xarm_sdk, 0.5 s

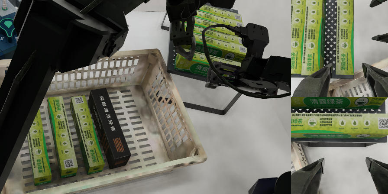R 281 -214 174, 50 -14 -86, -25 -97 2, 69. L 370 -134 206, -14 -50 -85, -97 25 1, 49. Camera -118 201 713, 54 -31 -78, -18 -95 26
right.set_servo_cartesian([281.0, -214.5, 174.4, 178.9, -31.1, -14.0])
right.set_gripper_position(850)
left.set_servo_cartesian([369.8, -133.9, 206.4, 179.4, -31.3, -104.0])
left.set_gripper_position(604)

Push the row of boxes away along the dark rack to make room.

right.set_servo_cartesian([347.0, -220.8, 158.4, 179.7, -30.5, -15.4])
left.set_servo_cartesian([370.7, -115.1, 187.5, 178.9, -34.7, -103.7])
left.set_gripper_position(70)
